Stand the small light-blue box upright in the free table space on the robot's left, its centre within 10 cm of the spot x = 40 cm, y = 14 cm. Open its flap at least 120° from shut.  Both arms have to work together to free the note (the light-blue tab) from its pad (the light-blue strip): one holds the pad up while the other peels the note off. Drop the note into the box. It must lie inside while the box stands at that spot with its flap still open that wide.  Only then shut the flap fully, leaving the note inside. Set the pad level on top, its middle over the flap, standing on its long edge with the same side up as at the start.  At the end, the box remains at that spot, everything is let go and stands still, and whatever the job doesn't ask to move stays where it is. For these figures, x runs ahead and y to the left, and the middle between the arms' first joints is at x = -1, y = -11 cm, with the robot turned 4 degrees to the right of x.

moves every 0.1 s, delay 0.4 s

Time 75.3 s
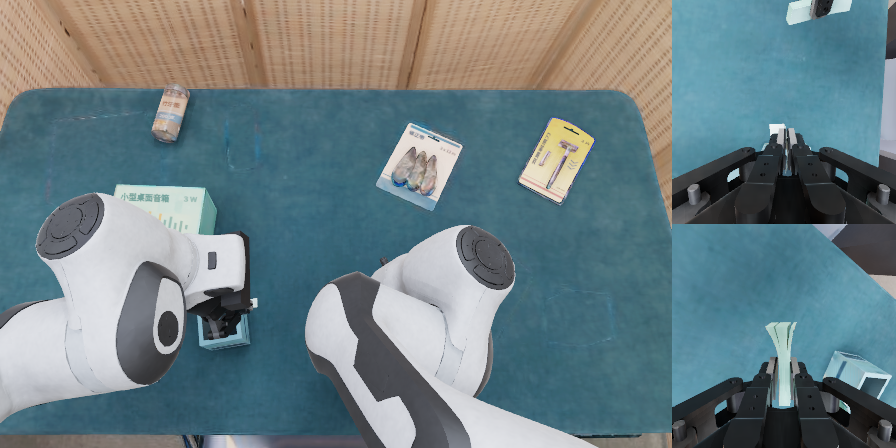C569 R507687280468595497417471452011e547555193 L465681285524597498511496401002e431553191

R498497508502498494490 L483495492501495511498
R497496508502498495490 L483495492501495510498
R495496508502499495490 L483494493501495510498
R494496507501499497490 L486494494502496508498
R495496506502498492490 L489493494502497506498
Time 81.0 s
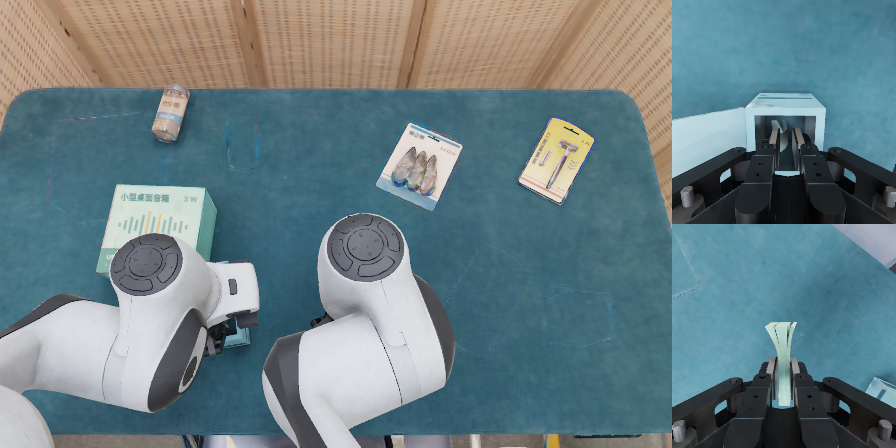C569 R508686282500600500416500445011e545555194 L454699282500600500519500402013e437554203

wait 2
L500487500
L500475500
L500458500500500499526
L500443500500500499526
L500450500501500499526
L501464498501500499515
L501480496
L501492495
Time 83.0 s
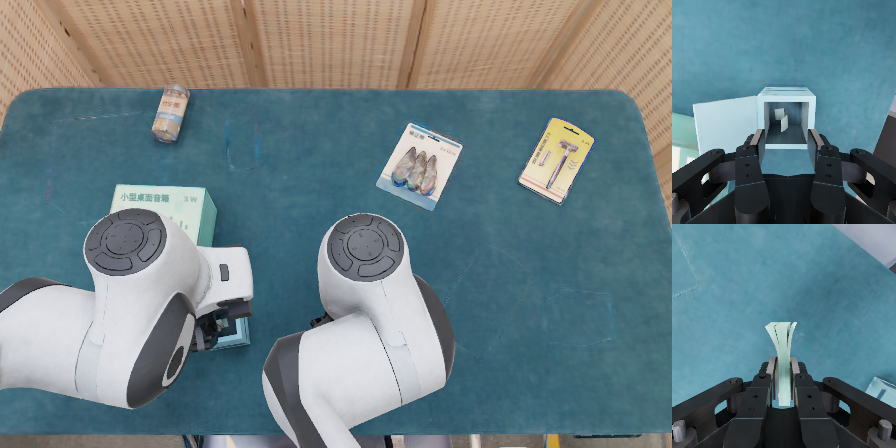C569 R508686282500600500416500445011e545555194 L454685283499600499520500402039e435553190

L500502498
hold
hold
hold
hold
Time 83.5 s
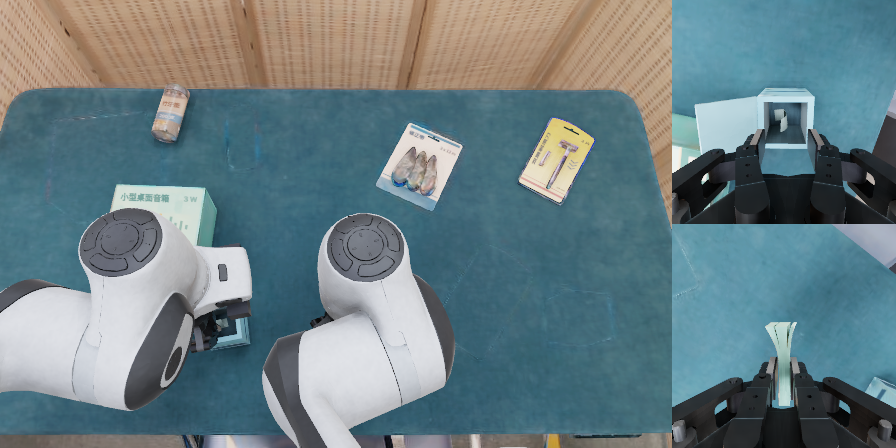C569 R508686282500600500416500445011e545555194 L454684282500600500520500402039e435553189

hold
hold
L498495513493500498500
L496491524486500497500
L494486536479500496500
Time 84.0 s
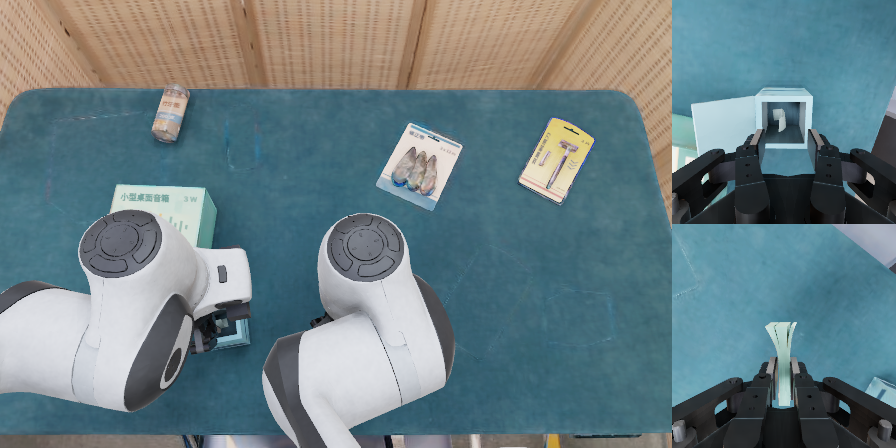C569 R508686282500600500416500445011e545555194 L454685282500600499519499402039e435553189

L494487547475500496500
L494493554473500496500
L493500557471500496500
L493509555470500496500
L492514552470500496500
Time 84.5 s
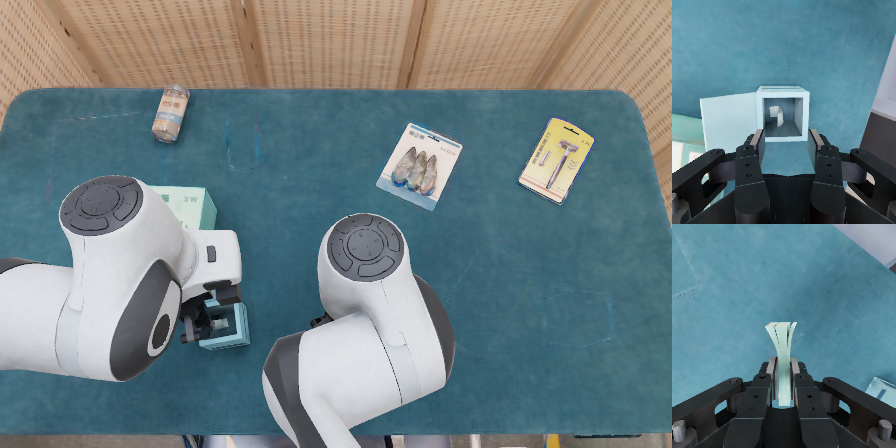C569 R508686282500600500416500445011e545555194 L452677285504599487519486403039e435554195

L492523545470500496500
L493529539470500496500
L494535528474500497500
L496537520479500498500
L497532514485499499500
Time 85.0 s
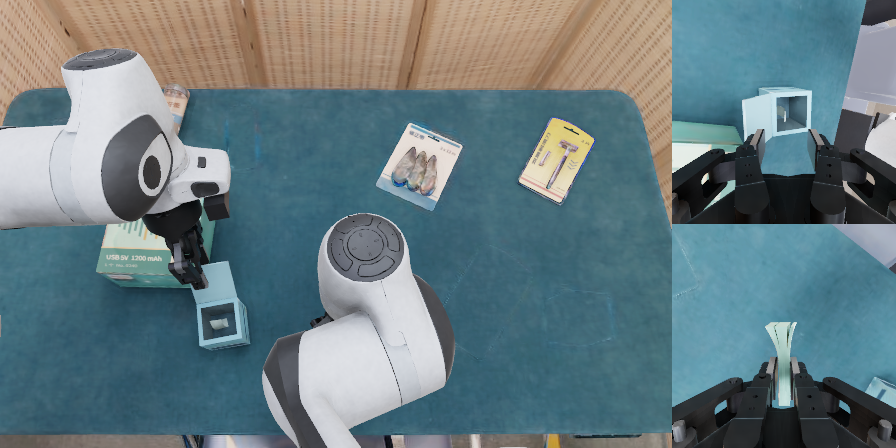C569 R508686282500600500416500445011e545555194 L451673297510591459516458411039e437557218

L498526507490499500500
L497519503494499500500
L497516501496499500500
L497515499497499500500
L498517498497499500500
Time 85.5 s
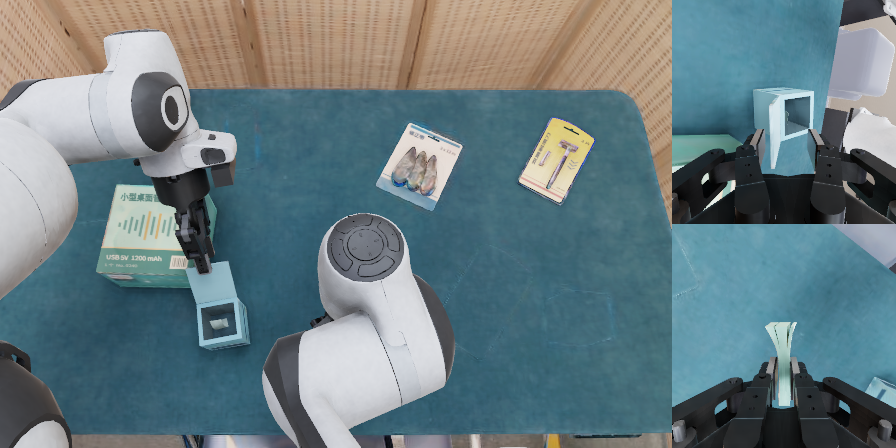C569 R508686282500600500416500445011e545555194 L451682303512577437514436424039e438568241

L498519496497499500500
L498521494497499501500
L498520496
L498518498
L498516500
L498515501
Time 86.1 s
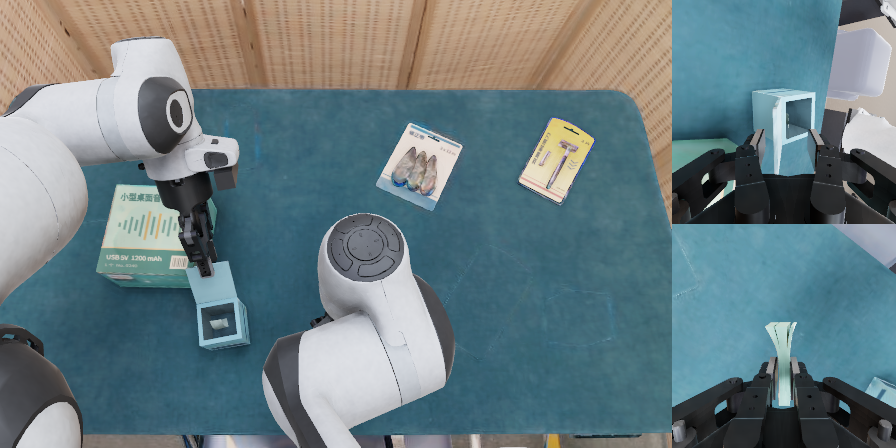C569 R508686282500600500416500445011e545555194 L451684302513576436513435425039e439570243

L498514502
L498511502
L498506502
L498501503
L498497504
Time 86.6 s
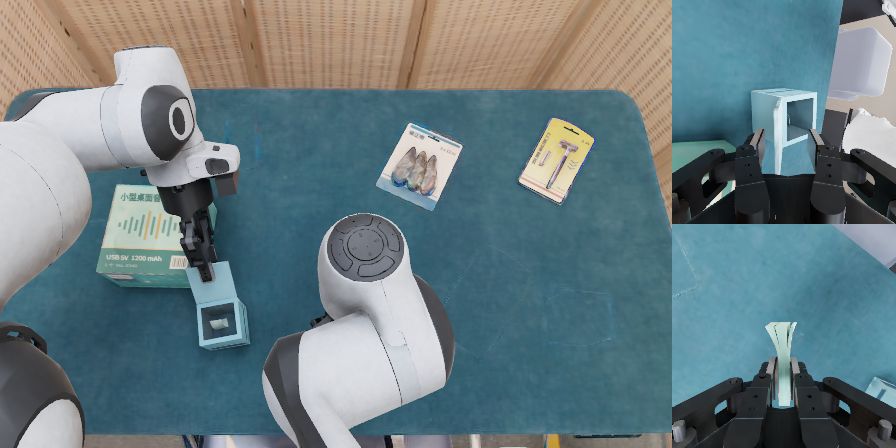C569 R508686282500600500416500445011e545555194 L451687301513575435514434426039e438570244

L499496505
L499496504
L500497501
L499498499
L499499497
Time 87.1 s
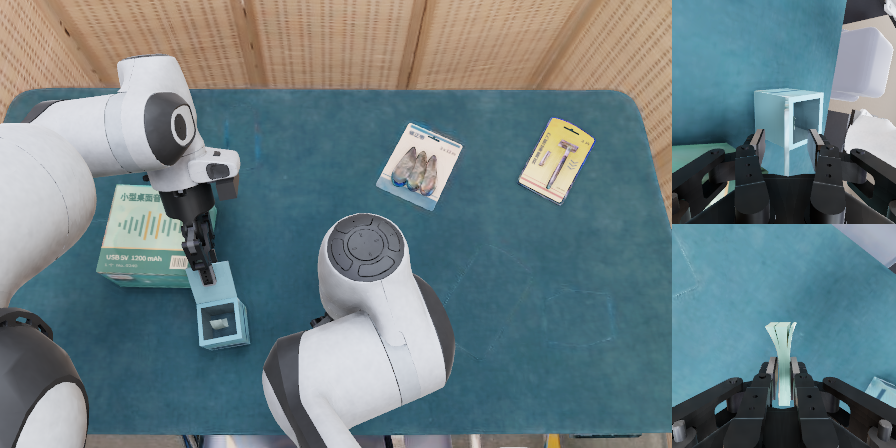C569 R508686282500600500416500445011e545555194 L451689301514575435514434427039e438572245

L498500498
L498500498
hold
hold
hold
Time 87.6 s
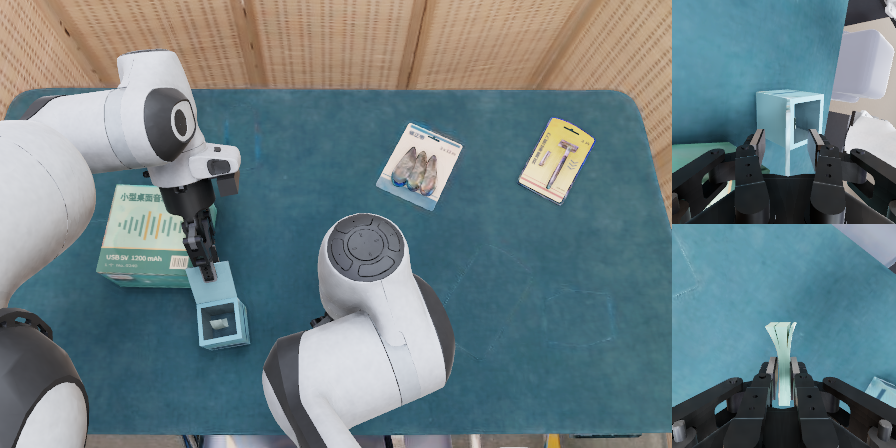C569 R508686282500600500416500445011e545555194 L451688301513575435515434427039e438572245

hold
hold
L500500500500500500461
L500500500500500500461
L500500500500500500461
L500500500500500500475
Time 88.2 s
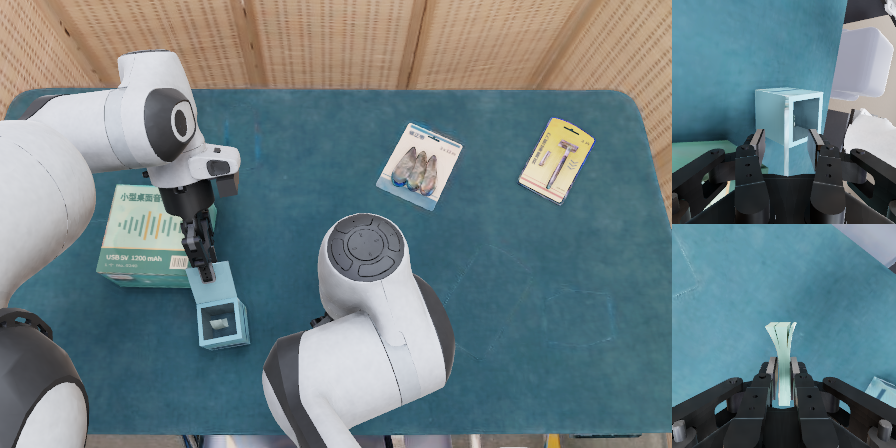C569 R508686282500600500416500445011e545555194 L450688301513575435515433427039e438572245

L500500500500500500489
L500501500500500500495
L500501500500500500495
L500501500500500500495
hold
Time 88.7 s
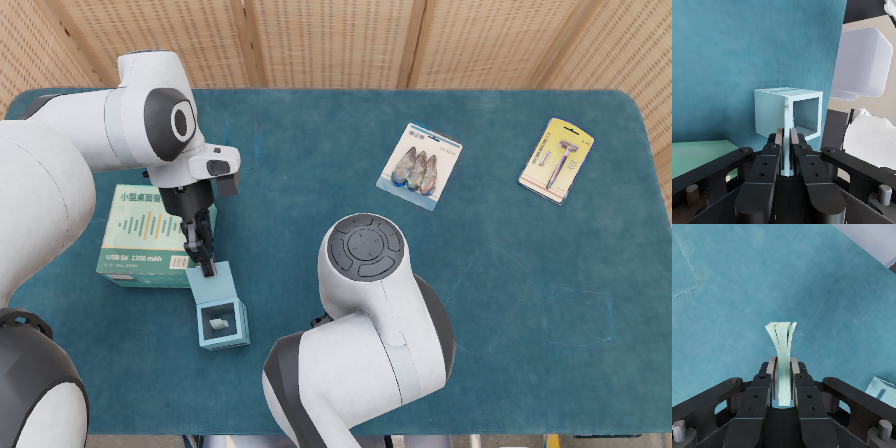C569 R508686282500600500416500445011e545555194 L450688301513575435515433427005e438571245

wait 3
L500500499503500500495
L500499498506500501495
L501496495514500502495
L502494492521500504495
L503493485527500505495
L505492477529500506495
L505492471529500505495
L505492468529500505495
L505493467528499505495
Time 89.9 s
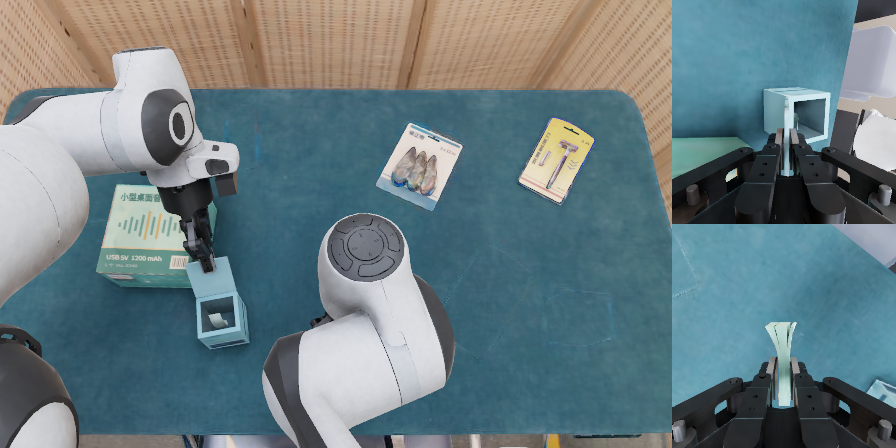C569 R508686282500600500416500445011e545555194 L450688303511581442516441421005e438568241

L505494467528499505495
L505495467528500505495
L505496467528500504495
L504497467528500504495
L504498466527500504495
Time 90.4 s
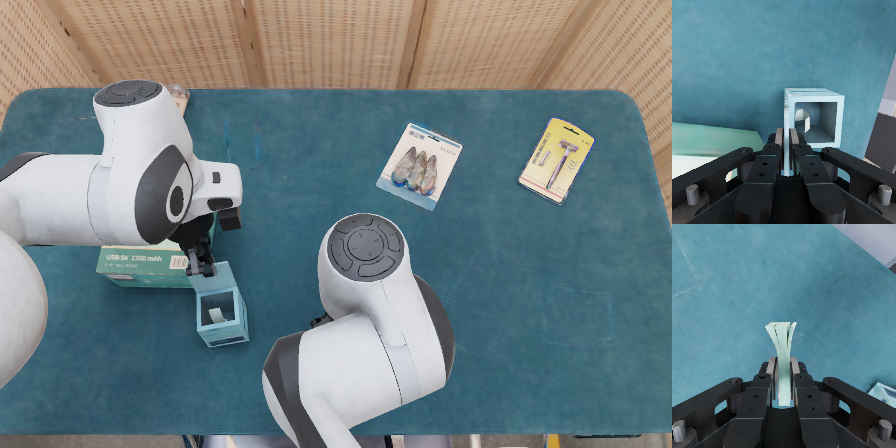C569 R508686282500600500416500445011e545555194 L451686301504596473519473406005e438557219

L504499467527500504495
L504500467527499504495
L501500469521499503495
L498500471515499502495
L496501471505499500514
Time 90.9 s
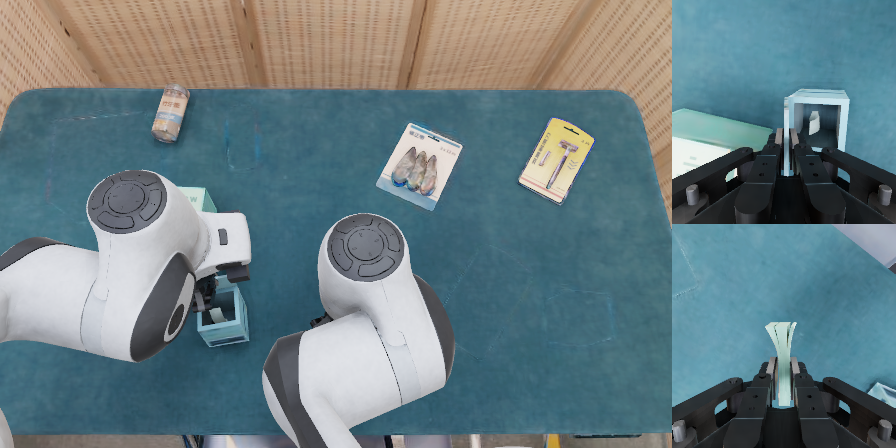C569 R508686282500600500416500445011e545555194 L453685296498600507518508402005e436553199

L496502471497499499511
L497505468491499498525
L500505466488499497517
L502505467486500496521
L503505469486501495511
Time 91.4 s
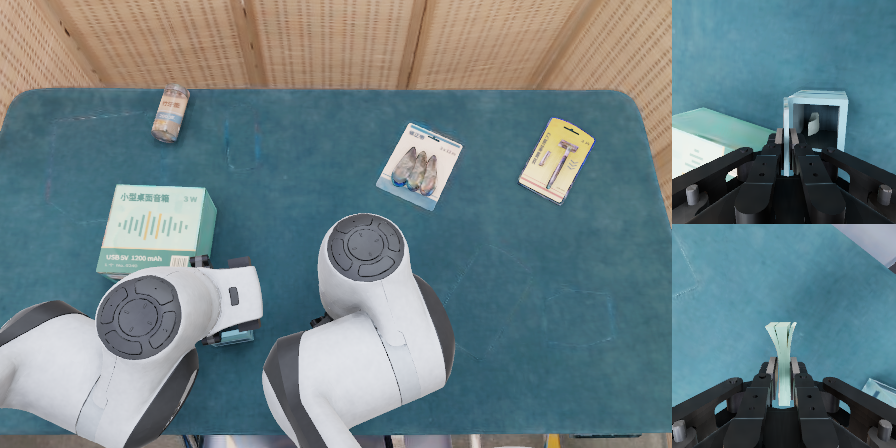C569 R508686282500600500416500445011e545555194 L455685288495596526518527405013e437553187

L503506475486501495508
L503508480487501495500
L504511485490501495500
L504513490492501495500
L504514493493501496500
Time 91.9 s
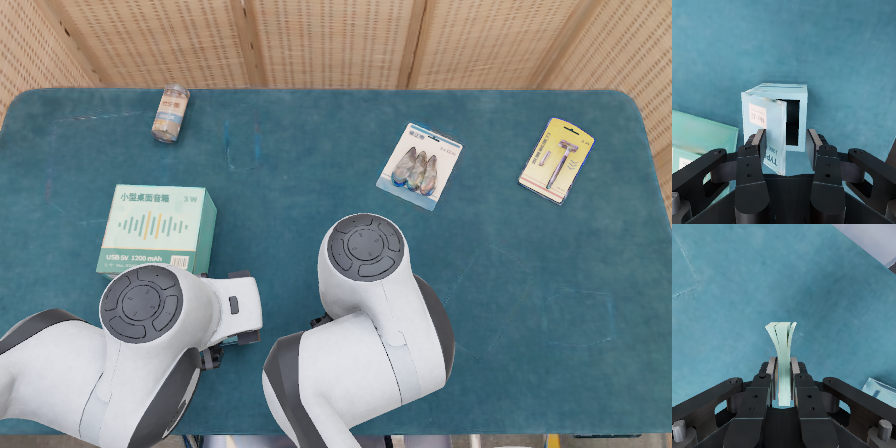C569 R508686282500600500416500445011e545555194 L455690278496600508520508402038e435553187

L504515495495501497500
L504514496496501497500
L504511497497501497500
L504511499499500497500
L503511500500500497500
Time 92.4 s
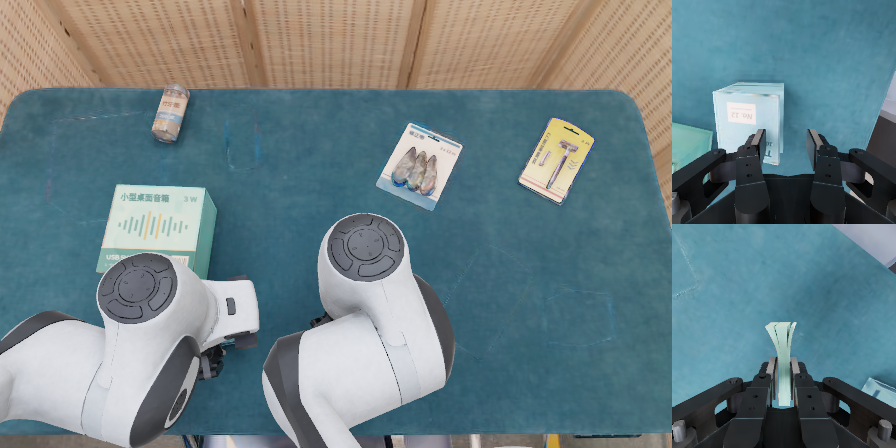C569 R508686282500600500416500445011e545555194 L455693274498600499520499402038e434553189

L503510500
L503508500
L503506499
L503505499
L503505499
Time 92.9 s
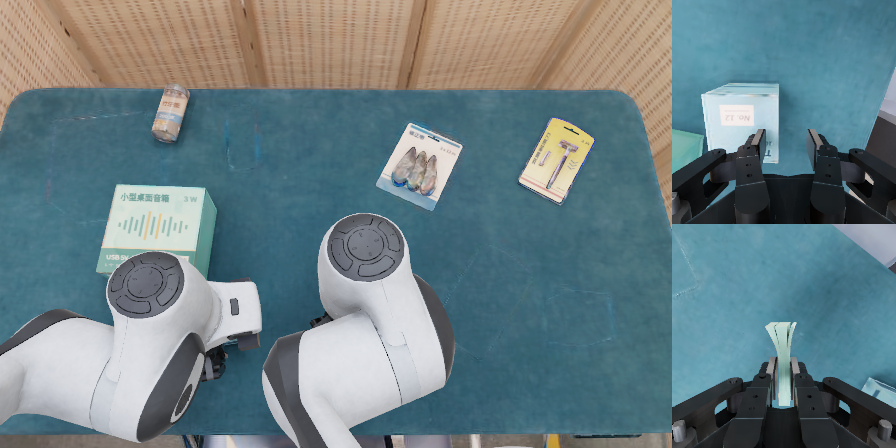C569 R508686282500600500416500445011e545555194 L455695273498600497520497402038e435553193

L503505499
L502505499
L501505498
L501505497
L501504497
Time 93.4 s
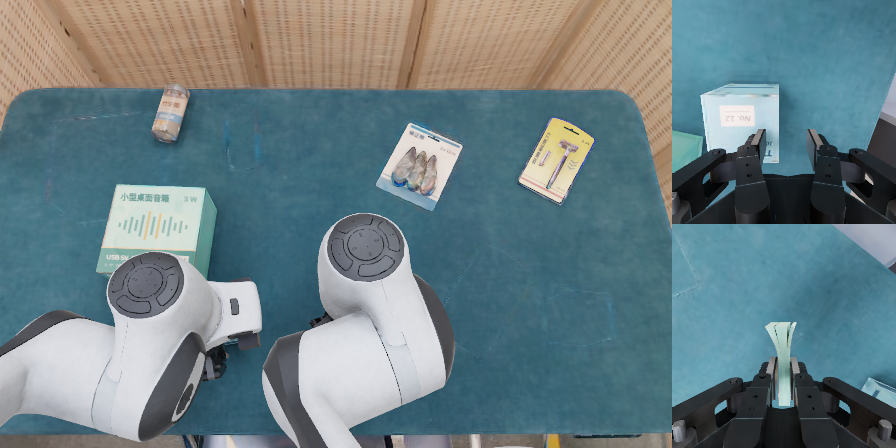C569 R508686282500600500416500445011e545555194 L456696274500600497520497402038e435553194

L501503496
L501503496
L501502496
L500501496
L499499498
